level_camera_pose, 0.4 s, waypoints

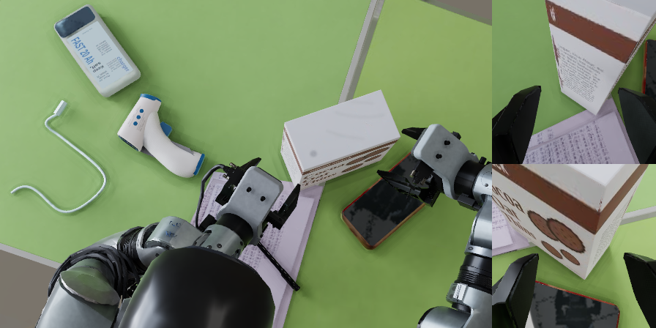R 214 852 154, -66 63 42, 56 3 83, 64. L 42 843 120, 51 52 69, 82 -3 -58, 60. Camera 966, 0 99 16, 100 0 0
R554713289434563542556503583064 L510711280551552569582497442060

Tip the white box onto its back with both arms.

R552712290430558542553501585063 L516715279549554569582500442058
